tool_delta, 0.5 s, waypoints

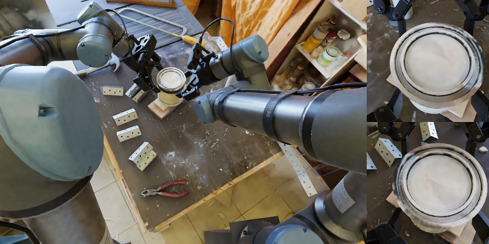R 30 653 469, -63 77 14, 21 0 98, 84. L -38 654 484, 63 77 -14, -20 -1 -98, 83. Camera 760, 6 89 44, 100 -6 0

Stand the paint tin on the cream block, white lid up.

R500499485500500500503 L500500485500500500504
